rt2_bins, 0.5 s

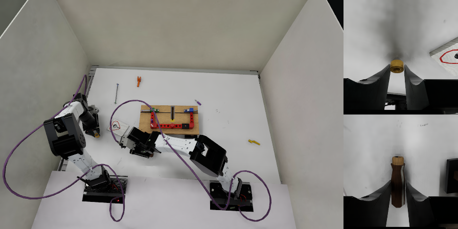R 166 141 28, 5 47 -88, 100 -10 0, 25. L 262 415 23, 0 0 -100, 34 -94 0, 24. Camera -108 -23 984, 47 2 -88, 5 -100 0

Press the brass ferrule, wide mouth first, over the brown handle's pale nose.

0 187 68 214 141 89 156 213 177 66 154 126 52 60 217
